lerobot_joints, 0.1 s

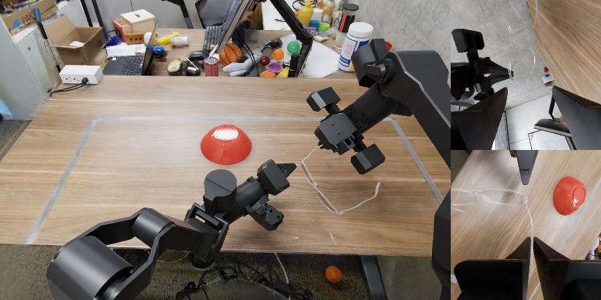R joints 4 121 125 -77 -16 -118, 458 -174 194, 26 29 -92, 77 51 38, 2. L joints -33 117 53 65 21 113, 412 -88 150, 59 -81 0, 31 23 -92, 61. Camera 21 38 641, 68 1 -73, 1 -100 0
{"right_j1.pos": 3.9, "right_j2.pos": 120.5, "right_j3.pos": 124.7, "right_j4.pos": -77.3, "right_j5.pos": -15.6, "right_j6.pos": -118.3, "right_grip.pos": 3, "left_j1.pos": -32.8, "left_j2.pos": 117.4, "left_j3.pos": 52.6, "left_j4.pos": 65.0, "left_j5.pos": 21.1, "left_j6.pos": 112.7, "left_grip.pos": 71}

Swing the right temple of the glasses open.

{"right_j1.pos": 1.4, "right_j2.pos": 122.4, "right_j3.pos": 124.9, "right_j4.pos": -75.9, "right_j5.pos": -15.0, "right_j6.pos": -106.7, "right_grip.pos": 0, "left_j1.pos": -27.9, "left_j2.pos": 109.0, "left_j3.pos": 52.8, "left_j4.pos": 48.4, "left_j5.pos": 16.0, "left_j6.pos": 113.0, "left_grip.pos": 72}
